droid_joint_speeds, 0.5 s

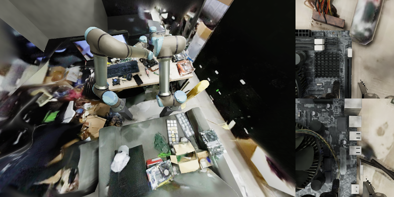R joints 96 -48 73 -114 -88 69, 712 -80 43, -2 5 -100, 88 47 1, 32. L joints 50 -60 95 -127 -90 -67, 574 11 34, 0 0 -100, -47 88 0, 25. Camera -294 -4 874, 39 -2 -92, -2 -100 1

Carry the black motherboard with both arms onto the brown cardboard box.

[0.00, 0.02, 0.01, -0.03, 0.00, 0.00, 0.63, 0.00, 0.02, 0.01, -0.03, 0.00, 0.00, 0.71]
